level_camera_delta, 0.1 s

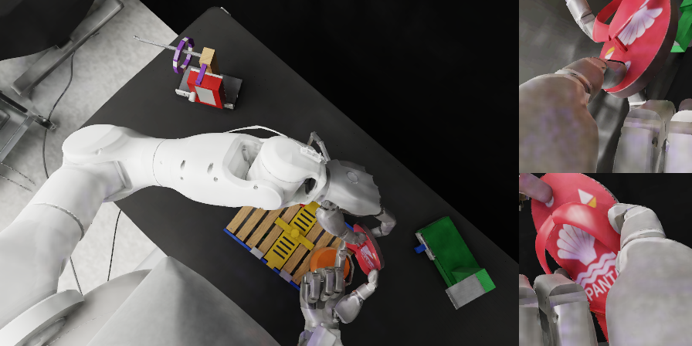R 186 727 -4, 42 -70 58, 41 -43 -81, 58, tips -48 -68 199, -51 -147 198, -19 -80 96, 0 -82 92, 20 -87 81. L 191 678 32, 33 75 -57, 89 -5 46, 3, tips -37 94 189, -36 103 189, -17 78 100, 1 80 93, 21 83 84. Camera 998, 0 98 21, 100 0 0

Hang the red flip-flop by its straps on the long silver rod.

R500500500500500500536t496508500i500499500 L500500500500500500497t500500500i500500500r500500500
